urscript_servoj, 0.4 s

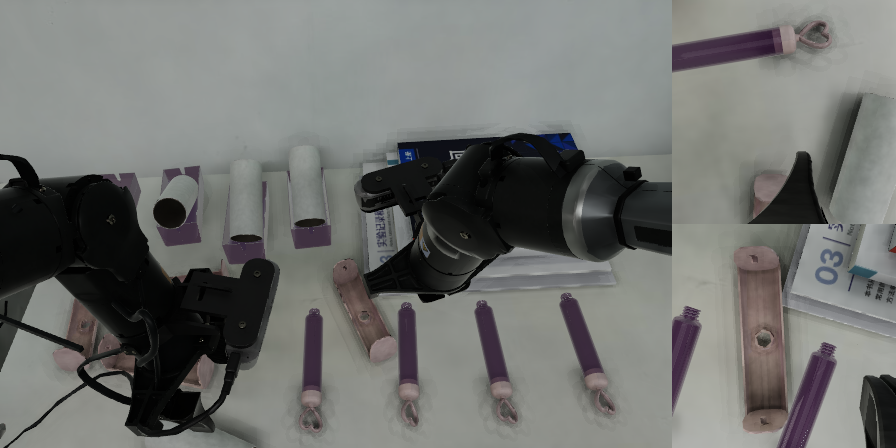R joints 41 111 -77 -17 42 32, 364 -47 83, 36 6 -93, 31 -95 6, 0. L joints -20 89 -54 -15 56 88, 247 159 95, -4 -21 -98, -99 17 0, 58. Camera 12 29 565, 67 3 -74, -1 -100 -4
servoj([0.7108, 1.9448, -1.3443, -0.2931, 0.7294, 0.5669]) # right
rq_move(255) # right
servoj([-0.3568, 1.5575, -0.9460, -0.2656, 0.9767, 1.5402]) # left
rq_move(106) # left

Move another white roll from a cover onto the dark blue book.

servoj([0.6867, 1.9561, -1.3740, -0.1962, 0.7790, 0.6823]) # right
rq_move(204) # right
servoj([-0.3276, 1.6018, -1.0317, -0.2238, 0.9685, 1.3153]) # left
rq_move(103) # left
